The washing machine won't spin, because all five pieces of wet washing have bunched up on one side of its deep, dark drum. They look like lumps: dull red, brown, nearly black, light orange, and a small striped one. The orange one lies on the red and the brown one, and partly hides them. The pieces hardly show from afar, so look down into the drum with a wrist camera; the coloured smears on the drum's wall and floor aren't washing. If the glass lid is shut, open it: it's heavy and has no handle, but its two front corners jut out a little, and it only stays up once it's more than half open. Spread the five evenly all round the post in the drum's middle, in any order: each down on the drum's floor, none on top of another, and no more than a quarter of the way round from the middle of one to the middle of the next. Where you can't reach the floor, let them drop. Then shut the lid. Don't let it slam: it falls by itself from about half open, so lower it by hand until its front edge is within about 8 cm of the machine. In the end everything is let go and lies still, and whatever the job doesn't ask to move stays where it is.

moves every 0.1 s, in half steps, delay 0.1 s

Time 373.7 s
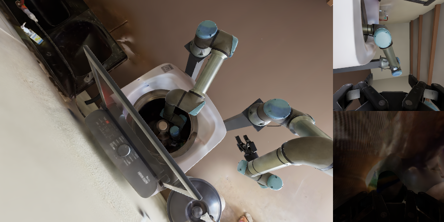C580 R524948260513596474406519526051 L609786268457496590513401501088

R499462495
R498462496
R498462496
R498464496
R498466496
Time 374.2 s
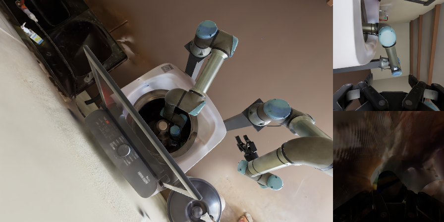C580 R524941260513596474406519526051 L609786268457496590513401501088

R496478495
R498488496
R498496496
R498496496
R498496496
R498496496
R498496496
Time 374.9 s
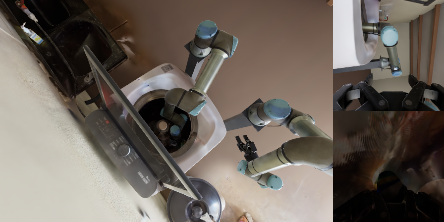C580 R524937259513596474406519526051 L609786268457496590513401501088

hold
hold
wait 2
R482466492498496508490
R447388476489488523490
R417318467480482537490
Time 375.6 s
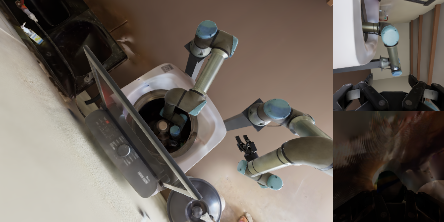C580 R521930257508596472404515523051 L609786268457496590513401501088

R425328474482484534490
R459408490490492517490
R489476498
hold
R502504504
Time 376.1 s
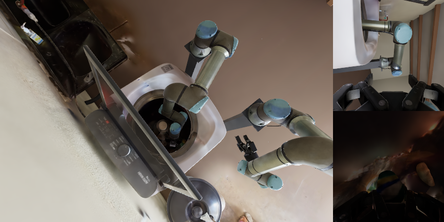C580 R511908254496593464401502516051 L609786268457496590513401501088

R502504504
R502504504
R501504503
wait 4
R474490496501500505490
R407466489506502522490
R324430484510504538490
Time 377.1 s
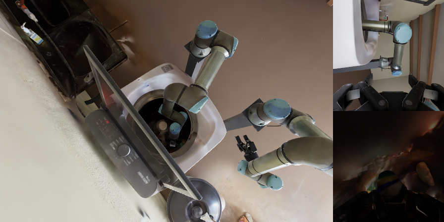C580 R508908254495594465401500516050 L609786268457496590513401501088

R272398485513506549490
R284392496515508546490
R346416502513506533490
R425456502507504516490
R479484500
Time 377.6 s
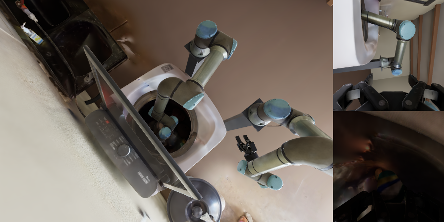C580 R468890253465591476407469518050 L609786268457496590513401501088

R499494497
R499494497
R499494497
R498494496
R499496497
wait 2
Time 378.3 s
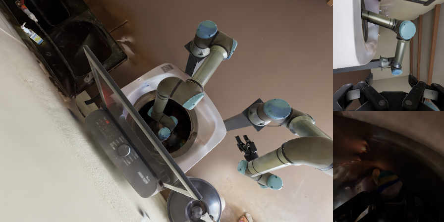C580 R466889253464590476407468519050 L609786268457496590513401501088

hold
R495504504503500499490
R485520521513498501490
R470540543528496500490
R458560571542492499490
R454570591553490496490
R451568608561486494490
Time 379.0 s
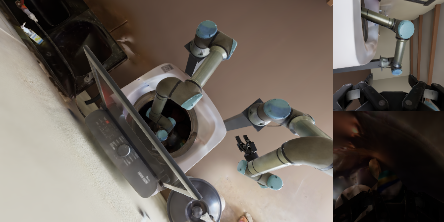C580 R460897263465594496406465507050 L609786268457496590513401501088

R451562615568484491490
R453550619567482488490
R458536615565482485490
R465522607559480483490
R471512589551482484490
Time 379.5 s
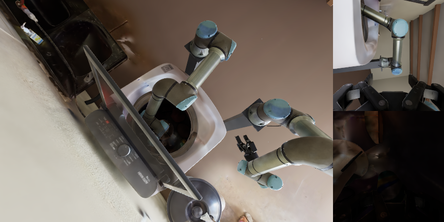C580 R449906289471587539405478478050 L609786268457496590513401501088

R480508569539486488490
R488504544526492492490
R496504523512496495490
R499504509
R501506505
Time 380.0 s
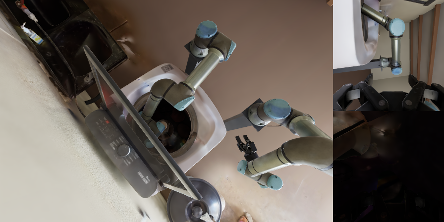C580 R446906297472580553406489468050 L609786268457496590513401501088

R502506504
R502506504
R501504503
hold
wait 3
R500500500500500500538
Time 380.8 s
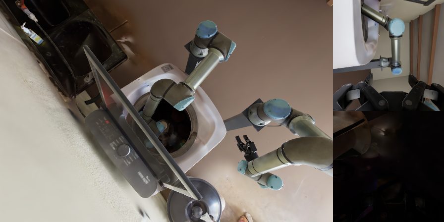C580 R446907298473580553406489468050 L609786268457496590513401501088

R500498500499500502538
R500498500499500502538
R500496500500500500529
R499484497499500502517
R499476497
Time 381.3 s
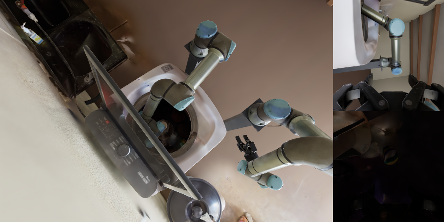C580 R446907298473580553406489468088 L609786268457496590513401501088

R499480497
R499490497
R501496498
hold
hold
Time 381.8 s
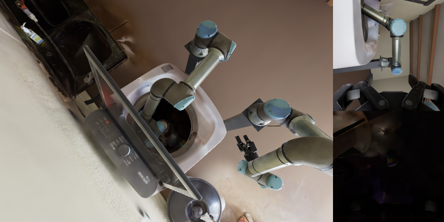C580 R446904298472580553406488468087 L609786268457496590513401501088

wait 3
R500500496499500502500
R503502483491502507500
R507502465483506513500
R514502448471510518500
R518498434464514523500
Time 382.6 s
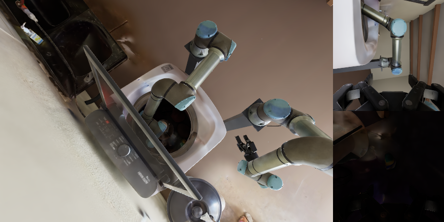C580 R447904294468582548406480472087 L609786268457496590513401501088

R522494423455516525500
R525486415451516524500
R529478411447516522500
R534470411446516521500
R536464415447514520500
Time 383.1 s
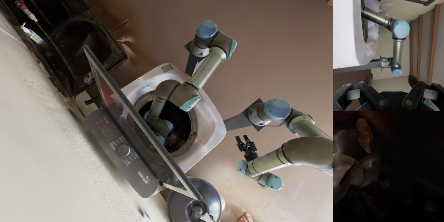C580 R452901276456588520410456495087 L609786268457496590513401501088

R537460422449512516500
R535458432453510512500
R531462444460508509500
R524468459471506506500
R517480475482504503500
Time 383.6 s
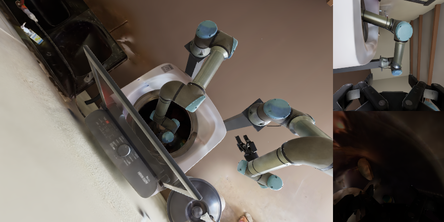C580 R460892260447584492416449521087 L609786268457496590513401501088

R509492489492502502500
R502498497
hold
R502504501
R502504501
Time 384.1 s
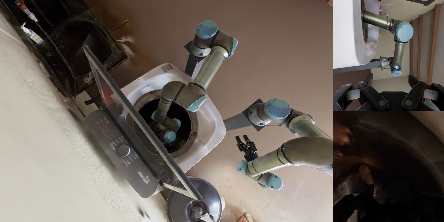C580 R462890257446583488417449525087 L609786268457496590513401501088

R501504503
R501504503
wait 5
R525518501502498489500
R594562506508492467500
R686608523515488439500
R757622544522488420500
R782606568526494416500
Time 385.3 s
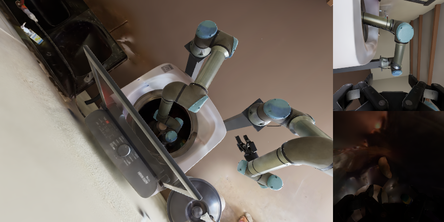C580 R490907262475597494404477517087 L609786268457496590513401501088

R755570576526500425500
R675532557519504448500
R580508526510502476500
R520498502
R499496495
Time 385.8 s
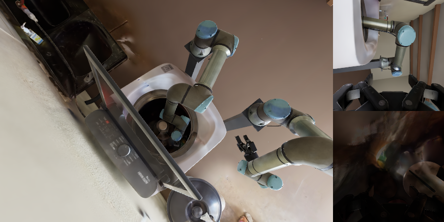C580 R525917273512599507402511516087 L609786268457496590513401501088

R500496496
R499496497
R499496497
R499496497
R499498497
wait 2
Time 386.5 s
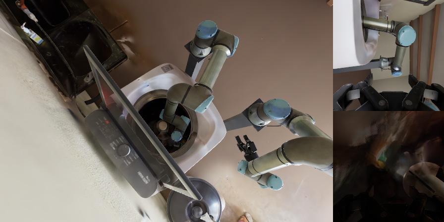C580 R525917273512599507402511516087 L609786268457496590513401501088

hold
R503514523507506500500
R511550583528518496500
R527586660553532492500
R538600708570540492500
R541580703569536497500
R530550645549524499500
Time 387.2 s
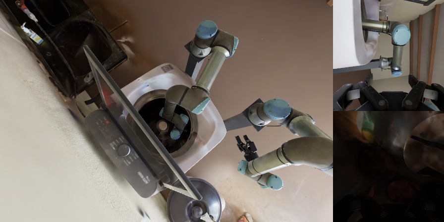C580 R530930300520591535407505537087 L609786268457496590513401501088

R516522572523510500500
R505508519505504499500
R502502504
R502502504
R501502505
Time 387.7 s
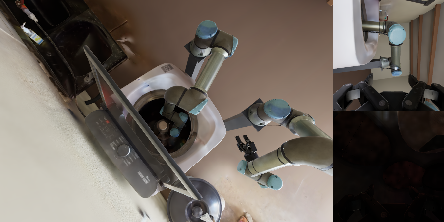C580 R533934313523585548411499545087 L609786268457496590513401501088

R501502503
R502502504
R502502504
hold
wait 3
R501512498500500500460
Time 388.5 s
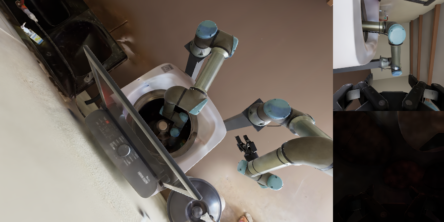C580 R533935314524585548411499545087 L609786268457496590513401501088

R499524497500500500460
R500534496500500500460
R501532498499500502460
R501532498499500502460
R500526496497500501460
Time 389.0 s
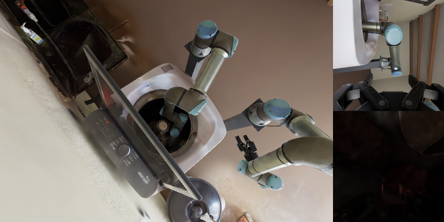C580 R533940314523585548411499545037 L609786268457496590513401501088

R501526494498500499471
R504526493498500499486
R501522494
R503516495
R503514495498502499500
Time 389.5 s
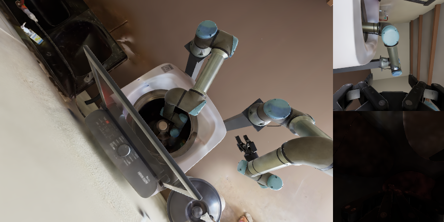C580 R533946313524585547411500545000 L609786268457496590513401501088

R504512493
R503510490497502498500
R505506487495502497500
R507506483493502496500
R509504477492504498500
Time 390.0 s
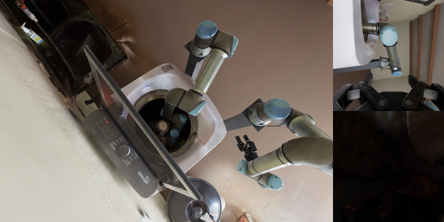C580 R535948310526586543412503547000 L609786268457496590513401501088

R510504476492504498500
R511502469490504497500
R512502468489504496500
R508502475490502497500
R507502476492504498500
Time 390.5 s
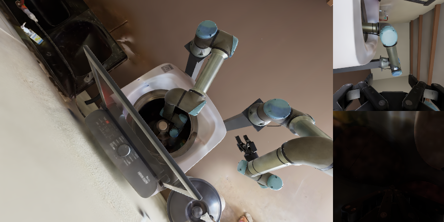C580 R537949305529588537413508549000 L609786268457496590513401501088

R508500475490504497500
R509500466488504497500
R506500474489502498500
R505498473491502499500
R504498470489504498500
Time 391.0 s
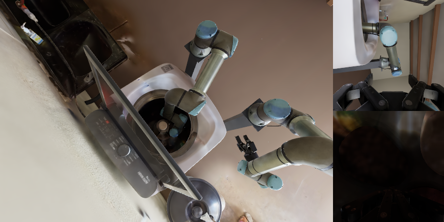C580 R538949299532590529415514551000 L609786268457496590513401501088

R506498466488504497500
R504500465488504497500
R503500476493502500500
R500500479495504501500
R500500479495506501500
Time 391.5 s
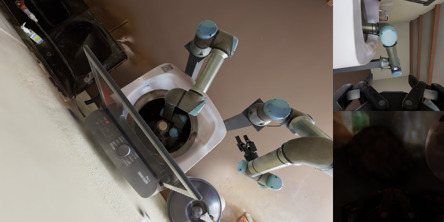C580 R539949293534592521417519552000 L609786268457496590513401501088

R501500475493506500500
R500500477493506500500
R500498479495506501500
R499500481495506501500
R499500486497504501500
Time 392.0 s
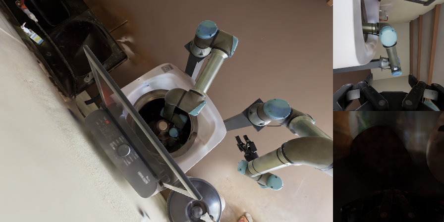C580 R539949288534593515419521555000 L609786268457496590513401501088

R500500488
R500500488497504501500
R502500489
R500500488497506501500
R499500490
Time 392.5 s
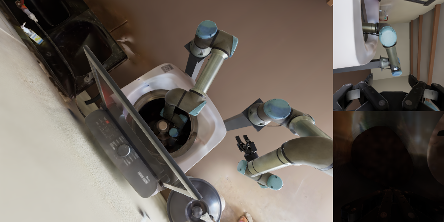C580 R539949286534593512421521557000 L609786268457496590513401501088

R499500490497504501500
R499500490497504501500
R500500493
R500500493499504502500
R500498493
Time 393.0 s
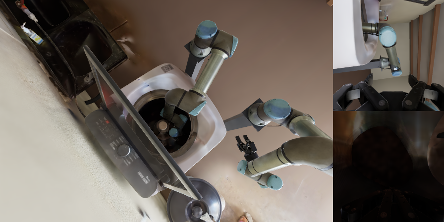C580 R539949284534594510422522559000 L609786268457496590513401501088

R500498493497502501500
R500500493
R498500492497502501500
R498500492
R500498493499504502500
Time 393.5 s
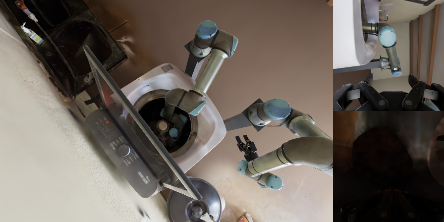C580 R539949283534594508423522560000 L609786268457496590513401501088

R500500493
R500500493497504501500
R500500493
R500498496
hold
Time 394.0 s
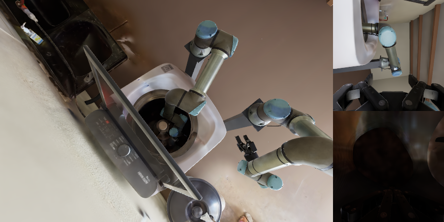C580 R539949282533594506424523561000 L609786268457496590513401501088

hold
hold
hold
hold
hold
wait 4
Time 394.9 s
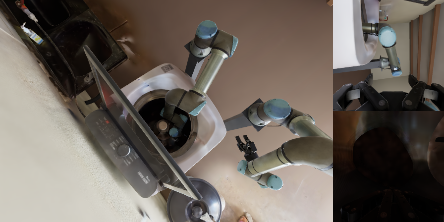C580 R539949282533594506424523562000 L609786268457496590513401501088

hold
hold
hold
hold
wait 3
R498500487497508501500
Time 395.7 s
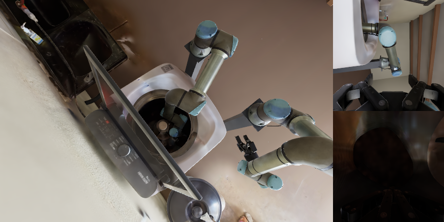C580 R539949282533594506424523561000 L609786268457496590513401501088

R496500475496518502500
R496502475496518502500
R497506482496518502500
R496506479494518503500
R493504473494524503500
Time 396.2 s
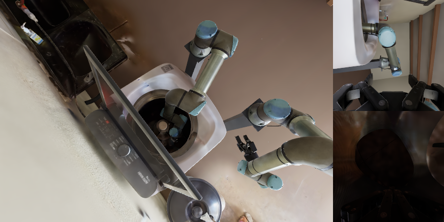C580 R538949276531595498433524570000 L609786268457496590513401501088

R493504480496520502500
R493504480496520502500
R490504478494522503500
R488504472491524504500
R493506480494520503500
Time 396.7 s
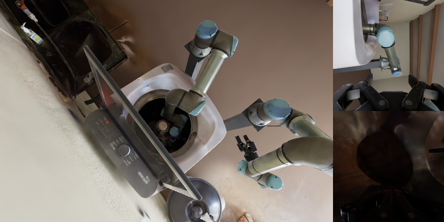C580 R536949270528595489444526579000 L609786268457496590513401501088

R491506481494520503500
R491506481492522502500
R491504483493518500500
R495492497500506500500
R498480508504496500500
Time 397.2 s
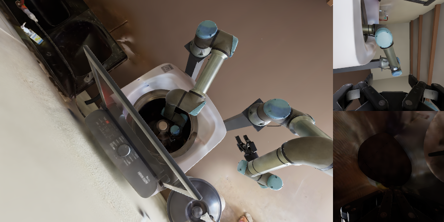C580 R534949265524595480456530585000 L609786268457496590513401501088

R497472512506492501500
R498470511504492500500
R498470511505492499500
R498470511505492499500
R496470511507492500500
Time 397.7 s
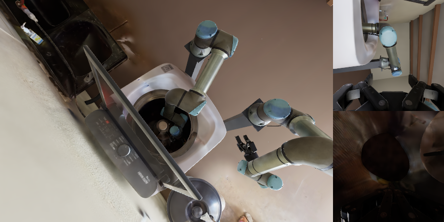C580 R534942266526595485452526583000 L609786268457496590513401501088

R496474511506494501500
R496484507
R498496503
hold
hold
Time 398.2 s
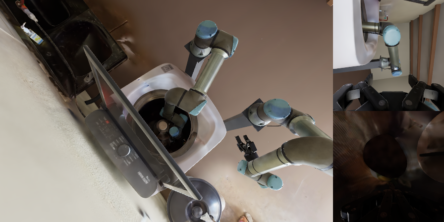C580 R533938268526596488449524583000 L609786268457496590513401501088

hold
R498504508502496501500
R492512530509486505500
R484520563518474508500
R476524592528460512500
R469518616535450511500
R463510634542440508500
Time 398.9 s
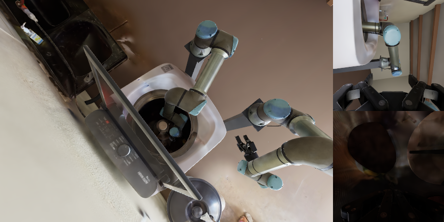C580 R530942280521598505433510574000 L609786268457496590513401501088

R463498645546432501500
R461486646549430496500
R460472639547430491500
R461464626544436489500
R465460603539444486500
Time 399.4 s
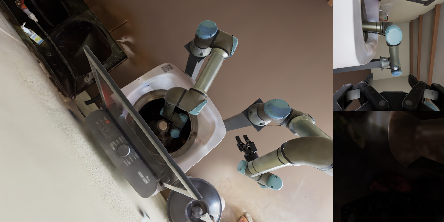C580 R521940313507587548404492528000 L609786268457496590513401501088

R472466576530458488500
R483476545519474491500
R493490519508490495500
R498496503
hold
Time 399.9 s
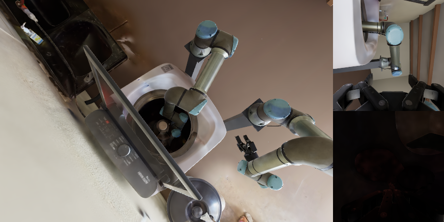C580 R517934326499577564400497503000 L609786268457496590513401501088

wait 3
R500512500
R497524501
R499534502502498501500
R500536504
R500536504
R499536506
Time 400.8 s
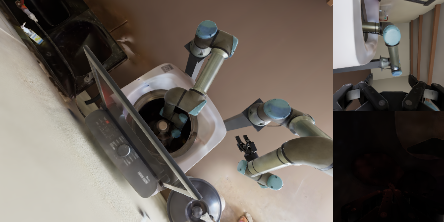C580 R516940326499577564400497502000 L609786268457496590513401501088

R499526506
R499520506501496498500
R498518508503494499500
R495518509503492499500
R495516509502494501500
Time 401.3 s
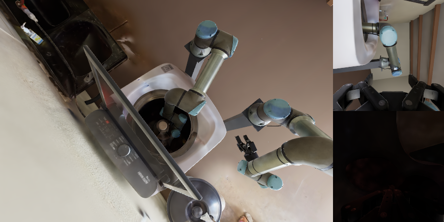C580 R515945326497576564400497499000 L609786268457496590513401501088

R492512509503492499500
R488510512504488498500
R482506515506482497500
R478506517506480497500
R483504513504486498500
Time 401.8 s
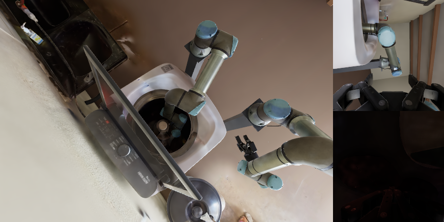C580 R512946328492575566400499490000 L609786268457496590513401501088

R486504512504486498500
R485502514505486496500
R480502514506482497500
R484502511504486498500
R485502510504488498500
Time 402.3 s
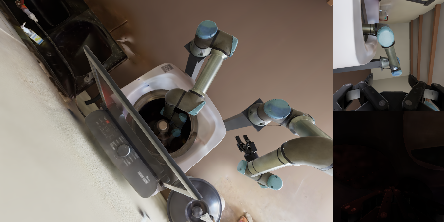C580 R507947331485573567403502477000 L609786268457496590513401501088

R487502511504490498500
R487504511504490498500
R489504510503490499500
R491504511501490498500
R491502511501492498500
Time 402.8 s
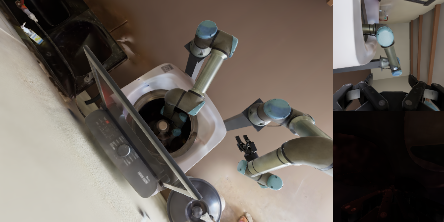C580 R504947332481572567405503469000 L609786268457496590513401501088

R495502509501494498500
R494502506503496499500
R496504507503494499500
R495504509
R495504509500494500500
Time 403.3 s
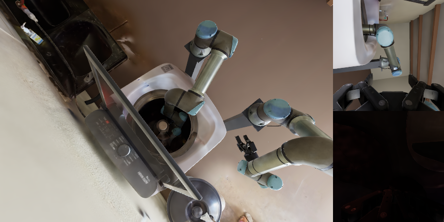C580 R503947333479571567406505466000 L609786268457496590513401501088

R495502509
R496502507501496498500
R496502507
R496502507503496499500
R496504507
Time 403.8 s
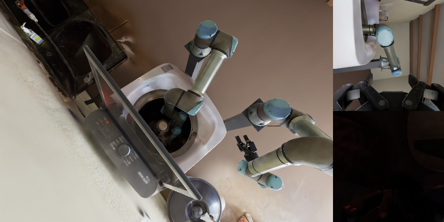C580 R501947334478571566407505463000 L609786268457496590513401501088

R497504505502496501500
R497504505500496500500
R497502505
R498502508501496498500
R496502507
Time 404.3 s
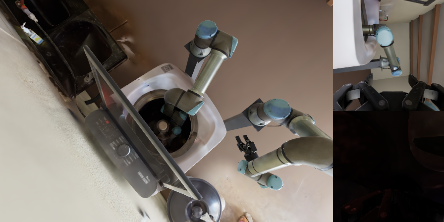C580 R500947334476571566408505461000 L609786268457496590513401501088

R497502505501496498500
R500502504
R501502505
R501502505
R501502503
